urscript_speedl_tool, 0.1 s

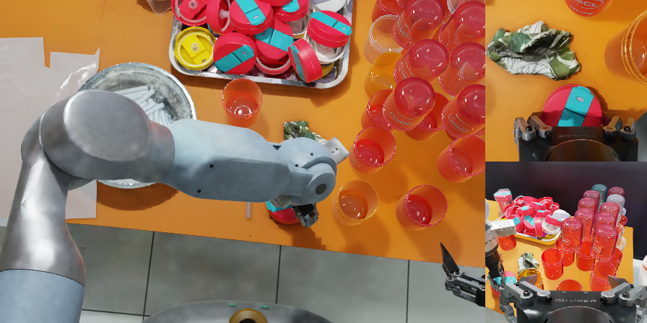R 342 955 104, -18 60 78, 97 0 23, 104. L 88 1219 197, 0 100 1, 59 1 -80, 81. Camera 1228, 0 98 22, 100 0 0

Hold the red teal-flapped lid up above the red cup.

speedl(in_tool([0.000, 0.000, 0.000, 0.00, 0.00, 0.00]), a=5) # right
rq_move(0) # right
speedl(in_tool([0.002, -0.003, -0.001, 0.00, 0.00, 0.00]), a=5) # left
rq_move(87) # left
